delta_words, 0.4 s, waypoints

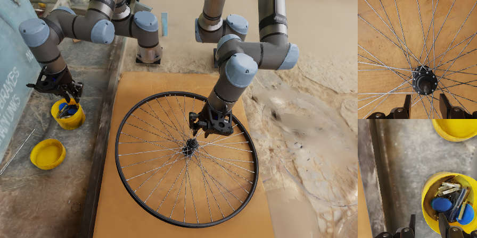R -408 684 576, 0 100 -1, -100 0 5, 34. L 95 660 409, -23 97 -2, -97 -23 6, 41. Camera 831, 2 81 58, 100 -3 0

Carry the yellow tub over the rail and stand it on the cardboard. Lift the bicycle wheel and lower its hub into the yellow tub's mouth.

R down 52 away 1 tipaway 0 close 1 L left 12 down 41 near 3 tipaway 0 close 1
